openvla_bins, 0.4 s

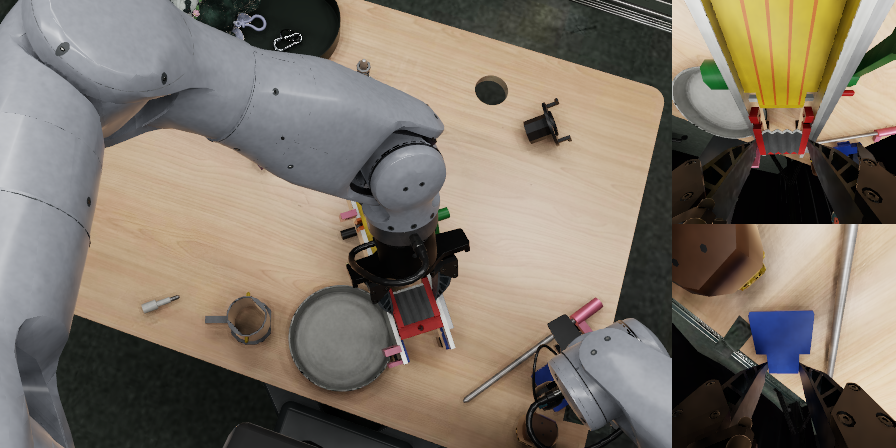R 322 189 905, 22 17 96, -48 -84 26, 34. L 97 101 855, 14 67 73, 95 -29 9, 55. Camera 937, 0 -29 -96

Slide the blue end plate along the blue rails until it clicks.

128 128 128 128 128 128 0 127 128 128 128 129 127 228
